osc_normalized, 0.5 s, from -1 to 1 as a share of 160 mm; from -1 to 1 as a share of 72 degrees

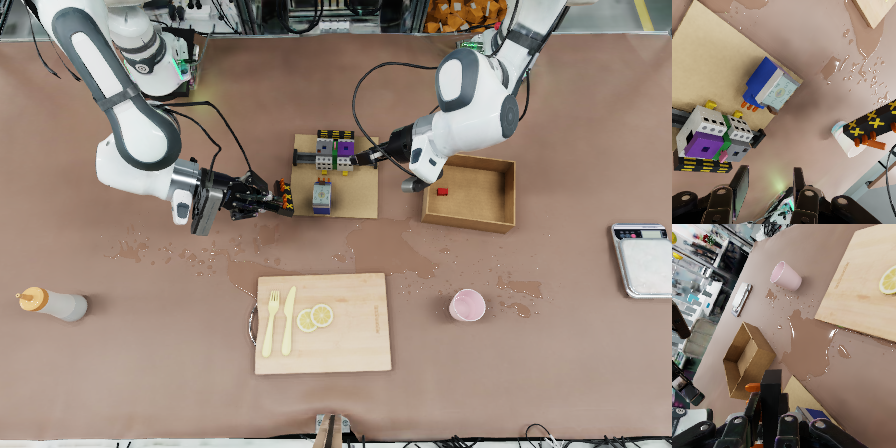R 511 -118 219, 5 87 -50, 46 -46 -76, 16. L 399 76 231, -18 -68 -71, 57 -66 48, 37. Camera 860 27 1056, -34 -1 -94, 0 100 -1

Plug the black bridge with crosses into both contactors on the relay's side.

[0.095, 0.508, 0.343, 0.376, 0.198, -0.031, 1.00, 0.443, 0.168, 0.295, -0.284, -0.216, -0.213, 0.14]
